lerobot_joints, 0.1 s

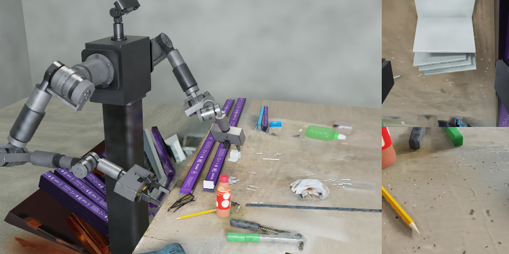R joints 61 -73 -77 -119 28 24 -6, 374 -413 107, 93 1 -36, 0 -100 -2, 80. L joints -127 -102 162 -71 -12 125 34, 474 215 65, 10 57 -82, -99 16 -1, 54. Camera 949 -1677 882, -32 88 -34, 94 34 0
{"right_j1.pos": 61.2, "right_j2.pos": -73.3, "right_j3.pos": -77.2, "right_j4.pos": -119.1, "right_j5.pos": 28.2, "right_j6.pos": 23.9, "right_j7.pos": -6.5, "right_grip.pos": 100, "left_j1.pos": -126.8, "left_j2.pos": -102.2, "left_j3.pos": 162.3, "left_j4.pos": -71.4, "left_j5.pos": -12.0, "left_j6.pos": 124.9, "left_j7.pos": 33.9, "left_grip.pos": 67}

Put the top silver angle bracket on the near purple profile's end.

{"right_j1.pos": 61.5, "right_j2.pos": -73.7, "right_j3.pos": -77.3, "right_j4.pos": -119.1, "right_j5.pos": 27.9, "right_j6.pos": 24.1, "right_j7.pos": -6.6, "right_grip.pos": 100, "left_j1.pos": -125.7, "left_j2.pos": -98.9, "left_j3.pos": 160.3, "left_j4.pos": -75.9, "left_j5.pos": -13.0, "left_j6.pos": 122.6, "left_j7.pos": 35.3, "left_grip.pos": 67}
